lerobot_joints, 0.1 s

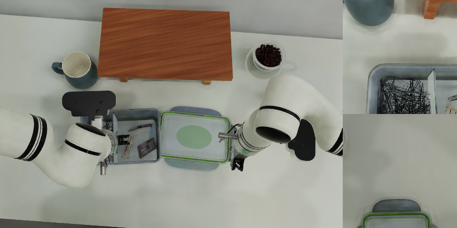R joints 53 89 -135 -95 63 86 165, 274 -161 118, 0 0 -100, -99 12 0, 18. L joints -81 -88 5 -94 -53 46 64, 324 129 82, 27 1 -96, 4 -100 0, 2. Camera 149 2 851, 30 -2 -95, -1 -100 2
{"right_j1.pos": 53.1, "right_j2.pos": 88.7, "right_j3.pos": -135.3, "right_j4.pos": -95.0, "right_j5.pos": 62.9, "right_j6.pos": 85.9, "right_j7.pos": 164.6, "right_grip.pos": 29, "left_j1.pos": -81.2, "left_j2.pos": -88.1, "left_j3.pos": 4.7, "left_j4.pos": -94.4, "left_j5.pos": -53.4, "left_j6.pos": 45.7, "left_j7.pos": 63.8, "left_grip.pos": 3}

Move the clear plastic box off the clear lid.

{"right_j1.pos": 62.3, "right_j2.pos": 100.0, "right_j3.pos": -134.5, "right_j4.pos": -85.6, "right_j5.pos": 61.1, "right_j6.pos": 88.4, "right_j7.pos": 168.0, "right_grip.pos": 29, "left_j1.pos": -74.9, "left_j2.pos": -84.0, "left_j3.pos": 6.8, "left_j4.pos": -96.6, "left_j5.pos": -46.6, "left_j6.pos": 44.0, "left_j7.pos": 61.5, "left_grip.pos": 0}
